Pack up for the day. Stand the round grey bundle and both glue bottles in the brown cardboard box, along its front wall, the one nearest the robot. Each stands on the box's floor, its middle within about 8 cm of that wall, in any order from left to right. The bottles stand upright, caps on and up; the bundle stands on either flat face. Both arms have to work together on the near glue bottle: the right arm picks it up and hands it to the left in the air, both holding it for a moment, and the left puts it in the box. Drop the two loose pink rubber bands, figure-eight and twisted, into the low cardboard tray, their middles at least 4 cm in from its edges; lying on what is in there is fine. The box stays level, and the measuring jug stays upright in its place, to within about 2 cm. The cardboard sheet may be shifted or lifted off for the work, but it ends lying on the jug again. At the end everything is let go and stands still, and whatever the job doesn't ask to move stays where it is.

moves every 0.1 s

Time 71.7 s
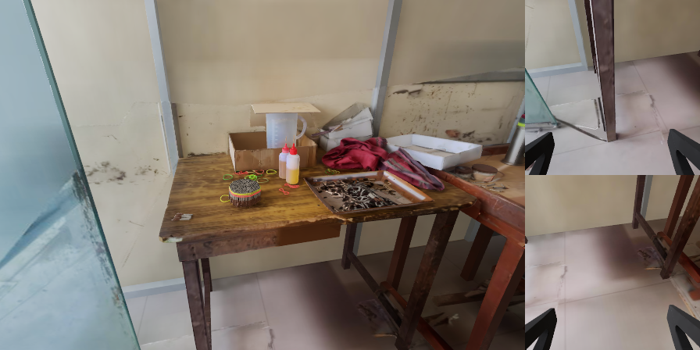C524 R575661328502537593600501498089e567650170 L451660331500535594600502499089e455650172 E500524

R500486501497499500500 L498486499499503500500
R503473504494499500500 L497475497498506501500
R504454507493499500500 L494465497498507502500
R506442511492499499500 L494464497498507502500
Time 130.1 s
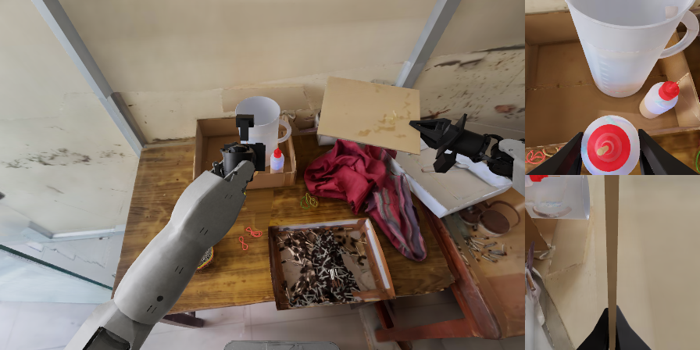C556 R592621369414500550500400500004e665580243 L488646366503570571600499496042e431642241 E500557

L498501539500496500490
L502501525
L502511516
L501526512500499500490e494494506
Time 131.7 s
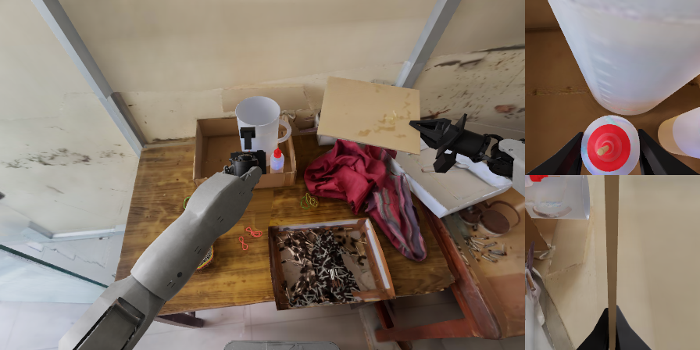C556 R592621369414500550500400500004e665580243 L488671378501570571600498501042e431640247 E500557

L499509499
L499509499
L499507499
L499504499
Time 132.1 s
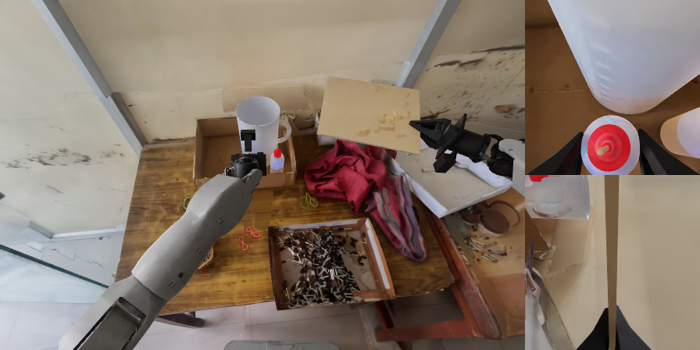C556 R592621369414500550500400500004e665580243 L488673378500571571600499501042e431640247 E500557

L499502499
L499502499
hold
hold
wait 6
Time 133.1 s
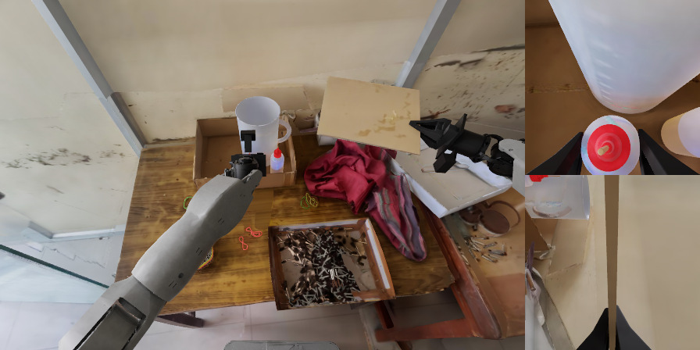C556 R592621369414500550500400500004e665580243 L488674378500570571600499501042e431640247 E500557

L500499500500500500521
L500498499500500500521
L500498499500500500515
hold
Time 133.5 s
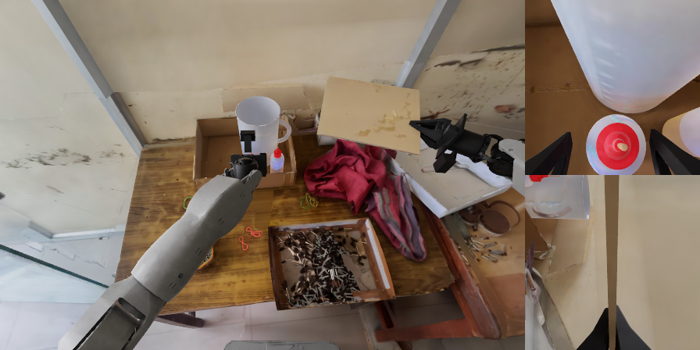C556 R592621369414500550500400500004e665580243 L488674378500570571600499501061e431640247 E500557

L500490491
L500482483
L502472470500502500500
L500465463
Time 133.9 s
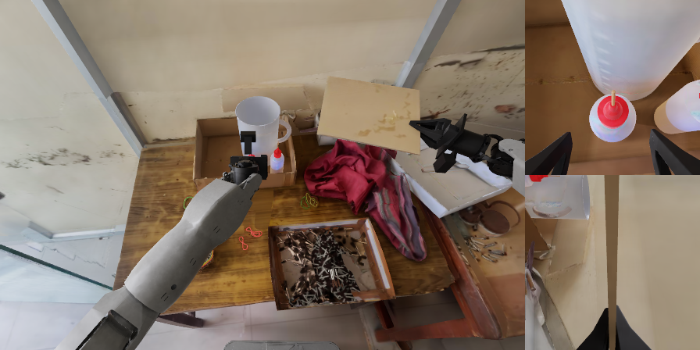C556 R592621369414500550500400500004e665580243 L488666370500570571600500500061e428641242 E500557

L496469464498509502529e478498479
L494479469496516503529e464488488
L487490479496518505517
L481493487497518506500
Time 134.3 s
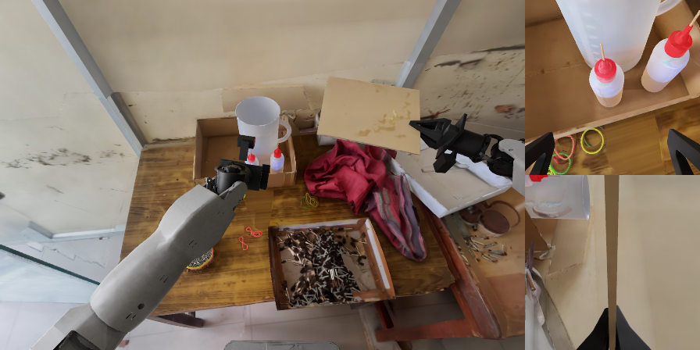C556 R592621369414500550500400500004e665580243 L487660358513574566598502478089e415636238 E500557

L482493491497518506500e442459516
L483493491497518506500e442452520
L484492491497520506500e444447521
L480489492497521506500e447444520
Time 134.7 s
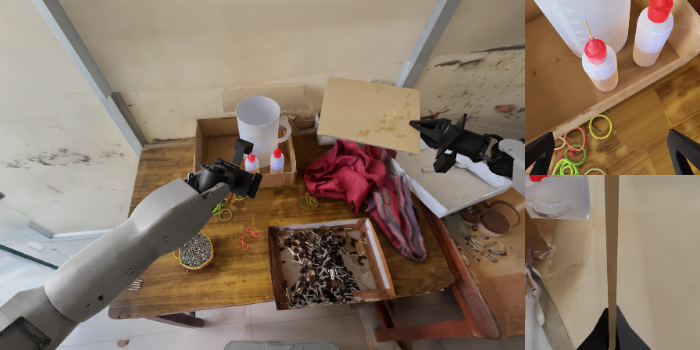C556 R592621368414500550500400500004e665580243 L484660353524578558589506455089e397623243 E500557

L478489492497521507500e451441520
L477488493497521507500e456442518
L478488493497521507500e463444517
L478487493498521507500e468446515
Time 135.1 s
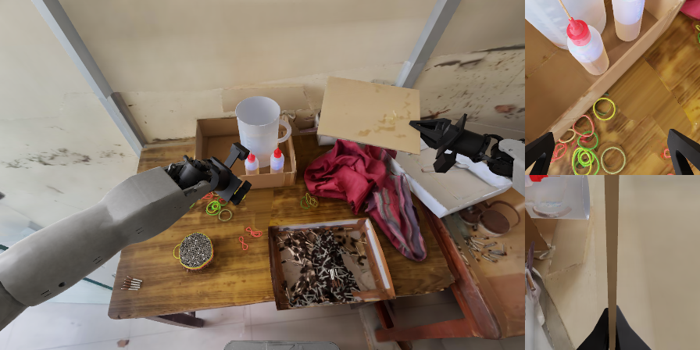C556 R592621368414500550500400500004e665580243 L479660349532583546574509434089e384605249 E500557

L480487493498522506500e473449513
L481488492497522506500e477453512
L480488493497522506500e481456511
L481488493497523506500e485460510
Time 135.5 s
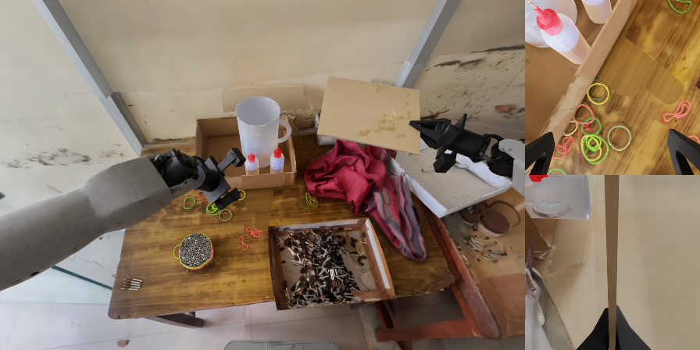C556 R592621368414500550500400500004e665580243 L475659344537586535556509418089e377593252 E500557

L480488493497523506500e487464509
L481488494497522506500e490468508
L482488495498520506500
L485489497498519505500
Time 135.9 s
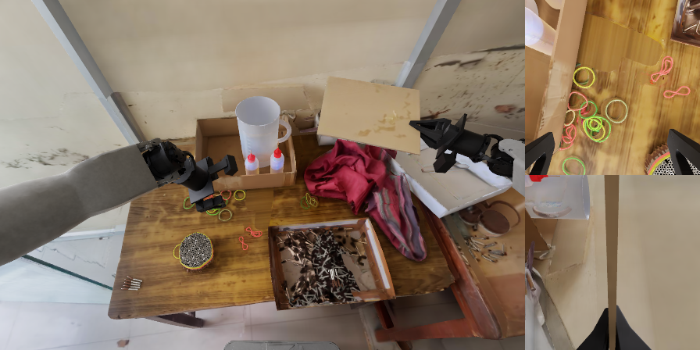C556 R592621368414500550500400500004e665580243 L468657338538591516524506403089e373582255 E500557

L487490496498518504500
L488492495498517504500
L489493493498518505500
L489495493499518505500
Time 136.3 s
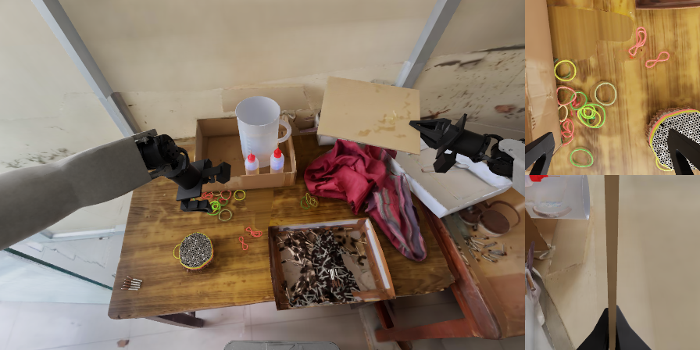C556 R592621368414500550500400500004e665580243 L464656335535594503501503400089e373577257 E500557

L491496493500518504500
L491497492500518504500
L491500492501518504500
L491502492502518504500
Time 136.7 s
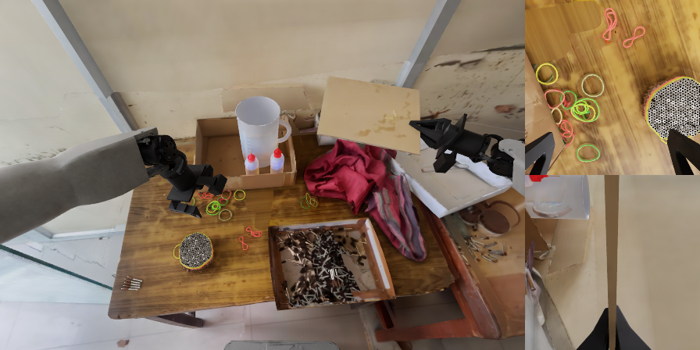C556 R592621368414500550500400500004e665580243 L460657331529596495474502404089e372574258 E500557

L492503491503518504500
L493504490504518504500e499504495
L495504489504518504500e499506494
L495508486502518503500
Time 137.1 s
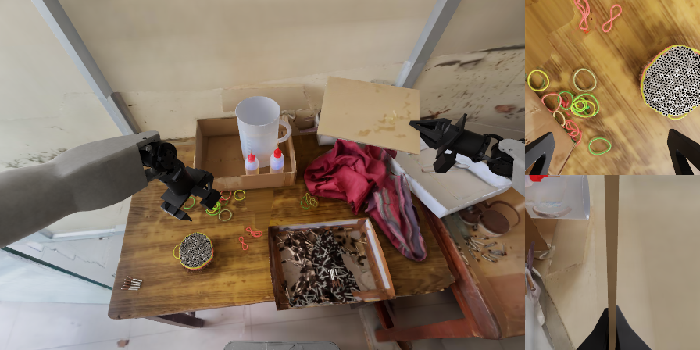C556 R592621368414500550500400500004e665580243 L456659328520598494447506416089e372575256 E500557

L494510484502519504500
L494507487503519504500
L495505488503519504500
L495504490503518504500e498505492
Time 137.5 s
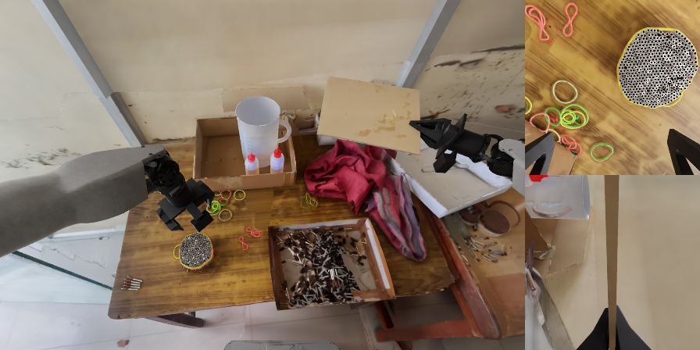C556 R592621368414500550500400500004e665580243 L453663322511599493425504434089e371575255 E500557

L494504490504518503500e498507490
L495508485503519503500
L494511482501517504500
L496507488502514503500
